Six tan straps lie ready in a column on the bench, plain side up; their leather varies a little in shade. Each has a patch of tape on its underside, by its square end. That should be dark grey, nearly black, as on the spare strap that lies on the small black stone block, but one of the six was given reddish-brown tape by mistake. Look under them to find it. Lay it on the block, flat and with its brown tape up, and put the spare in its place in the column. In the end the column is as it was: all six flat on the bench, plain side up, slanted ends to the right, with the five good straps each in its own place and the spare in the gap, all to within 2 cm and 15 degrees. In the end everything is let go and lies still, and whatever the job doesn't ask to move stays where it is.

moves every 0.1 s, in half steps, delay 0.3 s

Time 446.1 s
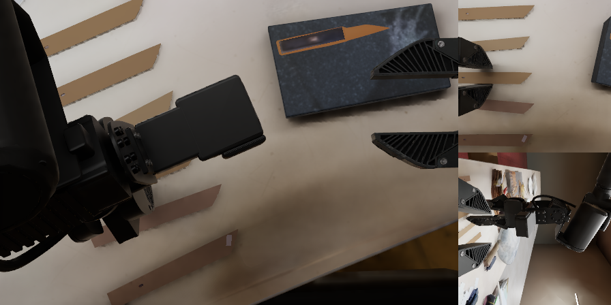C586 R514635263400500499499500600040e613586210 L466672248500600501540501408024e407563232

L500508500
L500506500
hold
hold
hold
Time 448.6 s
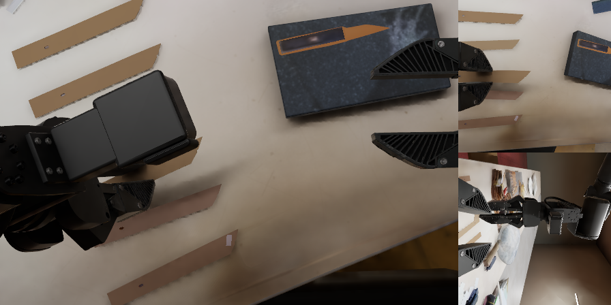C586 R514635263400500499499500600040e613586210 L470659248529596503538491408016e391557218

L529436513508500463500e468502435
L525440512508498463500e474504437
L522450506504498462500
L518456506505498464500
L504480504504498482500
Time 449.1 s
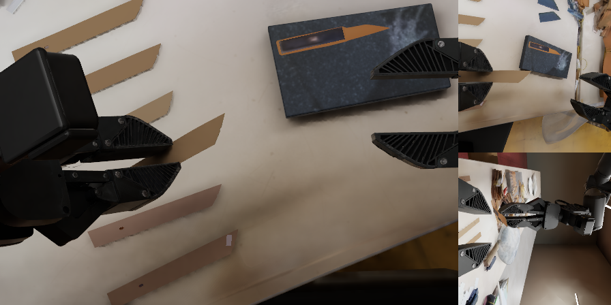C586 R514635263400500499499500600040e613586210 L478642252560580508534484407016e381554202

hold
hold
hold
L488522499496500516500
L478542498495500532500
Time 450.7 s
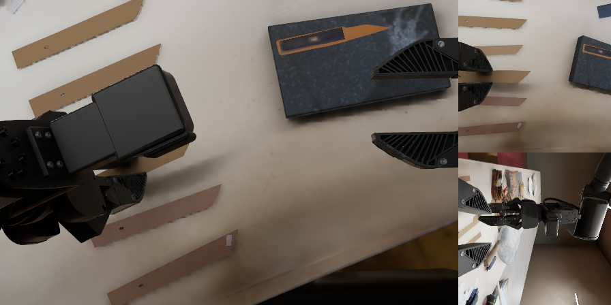C586 R514635263400500499499500600040e613586210 L466664249519598504540496408016e393562220

L502520500
L498508500500500502514e505490509
L502502498500502500512e503488508
L500498504502502500509
hold
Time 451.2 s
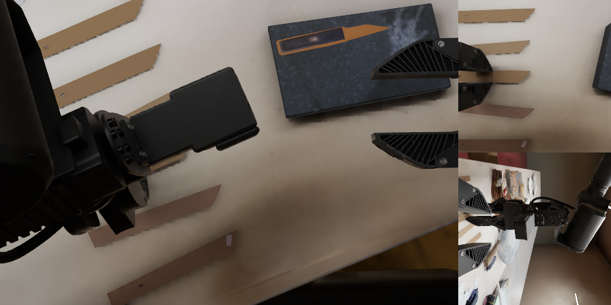C586 R514635263400500499499500600040e613586210 L465673249500600500540500408017e406569229

hold
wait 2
L500488500
L500476500
L509468485500504500500
L521466466500506500500
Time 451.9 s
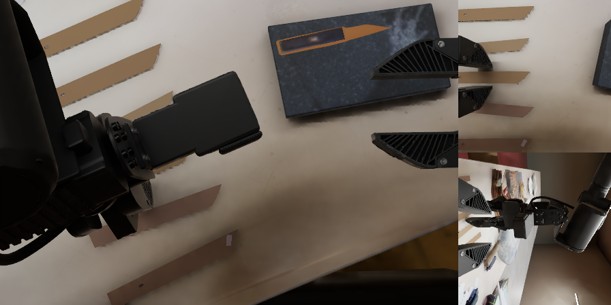C586 R514635263400500499499500600040e613586210 L465673249500600501540500408026e406568230

L524482462500508500500e507484511
L521498474500506498500e509484513
L512502477500506500500
L510502481
L509502487
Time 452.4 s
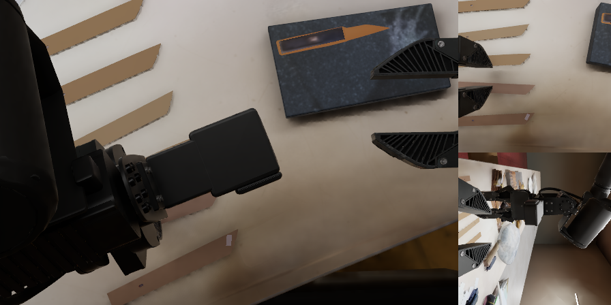C586 R514635263400500499499500600040e613586210 L468667242500600500537500407026e406565231

L505508494
L502512496
L502512498e505492507
L500512498e507490509
L498510504
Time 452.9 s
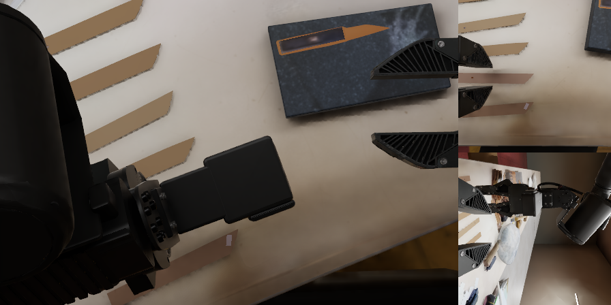C586 R514635263400500499499500600040e613586210 L470668240500600500535500406026e407565232

L500512502
L502508502
L500504498
hold
hold
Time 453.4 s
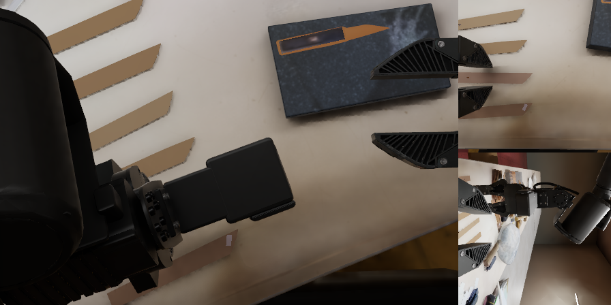C586 R514635263400500499499500600040e613586210 L470671239500600500535500406026e408564233

hold
L500508498
L500512498
L500512496
L500510498
L500510498
L500510500
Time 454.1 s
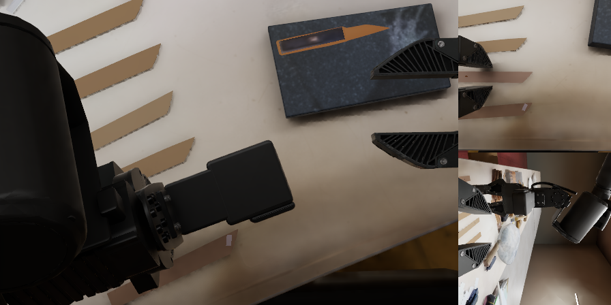C586 R514635263400500499499500600040e613586210 L470672239500600500534500406026e408565233

L500506500
L502504500
hold
hold
hold
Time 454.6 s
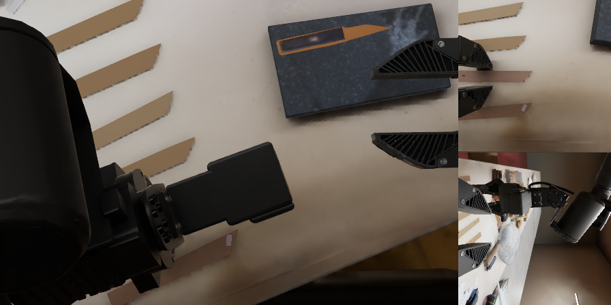C586 R514635263400500499499500600040e613586210 L470674239500600500534500406027e409566233

hold
hold
hold
L500504500500502500484
L500504500500502500484
L500504498500500500487
L500500498500500500494
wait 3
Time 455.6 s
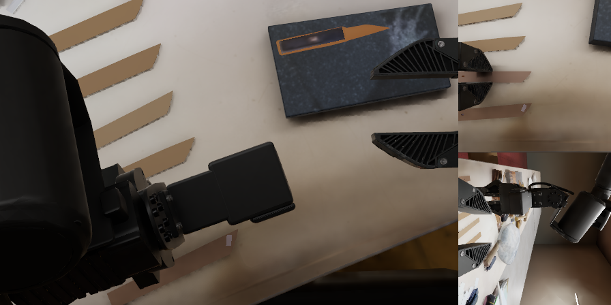C586 R514635263400500499499500600040e613586210 L470674239500600500534500406015e408566233

L500490498500500500506
L500482500
L503462506505500484500
L511444511509500469500
L515434511510500463500
L523432514510500463500
L525430516510498463500
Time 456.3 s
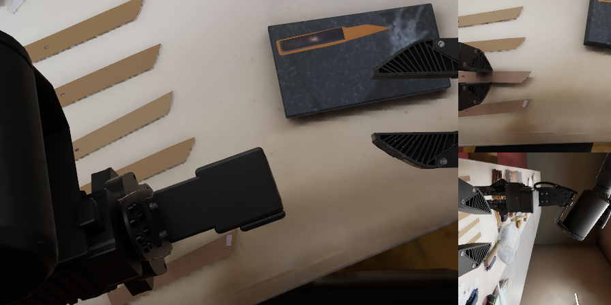C586 R514635263400500499499500600040e613586210 L471669239508600502533499406015e403563229

L528430519510498463500
L528432519510500463500
L528434519510500463500e459494422
L527438517510498463500e467498425
L527444515510498463500
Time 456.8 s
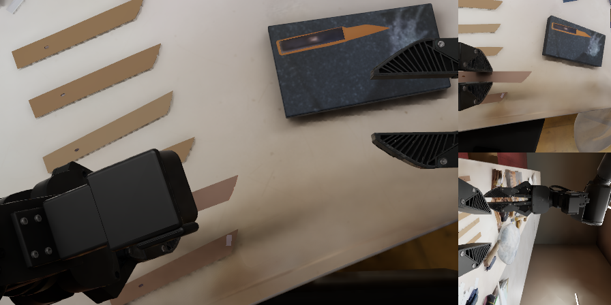C586 R514635263400500499499500600040e613586210 L477652242542591509532494406015e385556210

L521452512507500465500
L517458510507500465500
L503482506504498480500
L494502499
hold
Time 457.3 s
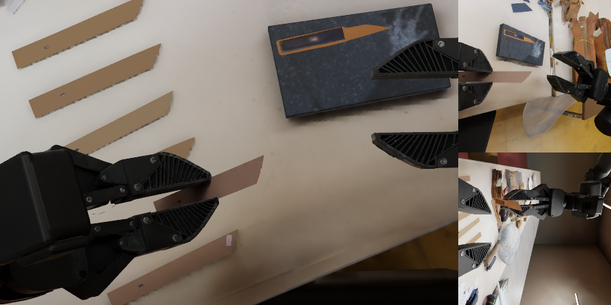C586 R514635263400500499499500600040e613586210 L486636246570569516529492405015e378554194

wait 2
R496502500 L505496513503504488500
R492502499 L514490521508508475500
R488500499 L513494527509508471500
R488500501 L513496527507510471500
R486500501 L515494534507510471500
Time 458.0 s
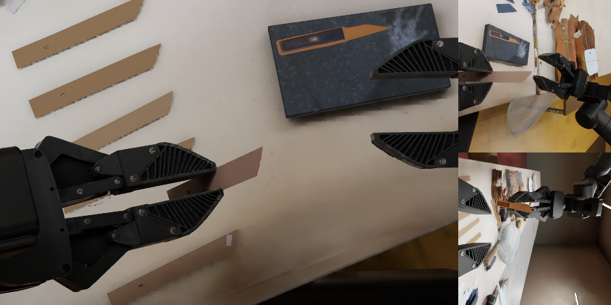C586 R514635263400500499499500600040e613586210 L487633247577562516528491404015e377554191

R486500501 L517494534507510471500
R486500501 L519494532507510471500
R486500501 L519496532507510471500
R486498501 L521494530509510469500
R486498501 L523494528509510469500
